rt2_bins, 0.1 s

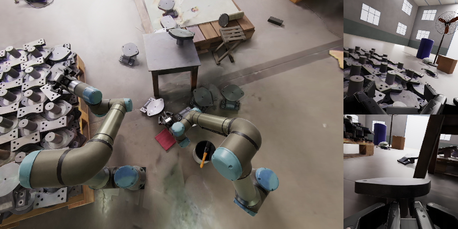R 456 219 64, 81 54 -23, 57 -81 13, 17. L 490 769 444, 48 87 -11, 87 -45 20, 88. Camera -25 115 1107, 41 2 -91, 2 -100 -2

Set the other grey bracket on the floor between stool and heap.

0 128 128 127 128 128 128 194 128 128 128 128 128 128 0
